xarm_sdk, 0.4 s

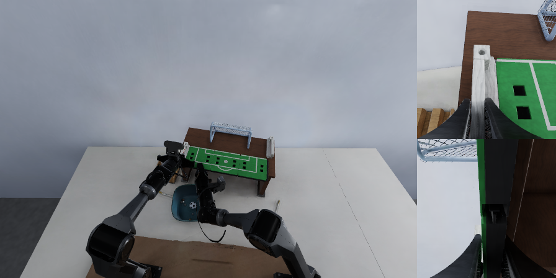R 411 97 222, 98 21 0, 0 0 -100, 14. L 450 191 245, 81 -10 -57, -13 -99 -1, 12. Camera -93 33 987, 66 4 -75, 7 -100 1
right.set_servo_cartesian([410.7, 97.1, 222.2, -89.9, 0.1, -77.8])
right.set_gripper_position(119)
left.set_servo_cartesian([450.4, 191.4, 245.4, -178.7, -54.9, -8.8])
left.set_gripper_position(102)

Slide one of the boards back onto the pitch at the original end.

right.set_servo_cartesian([410.9, 96.9, 222.2, -89.9, 0.1, -77.9])
right.set_gripper_position(0)
left.set_servo_cartesian([448.2, 191.7, 245.4, -178.7, -54.9, -8.8])
left.set_gripper_position(86)
